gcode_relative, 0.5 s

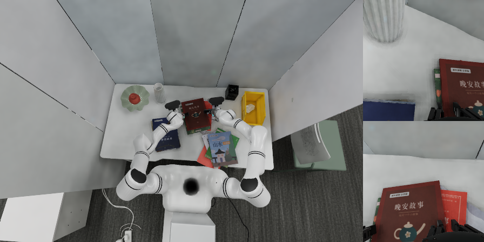R 505 -115 60, 43 24 -87, 24 -96 -15, 19. L 463 52 47, 40 -16 -90, 26 -93 28, 20. Camera 16 49 1310, 30 1 -95, 6 -100 0

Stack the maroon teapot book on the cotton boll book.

T1 G91 G1 X-1.1 Y-0.7 Z-11.9 A-0.7 B0.1 C-0.1 S18.5
T2 G91 G1 X-1.5 Y-1.1 Z-12.5 A0.0 B0.1 C-0.1 S18.9
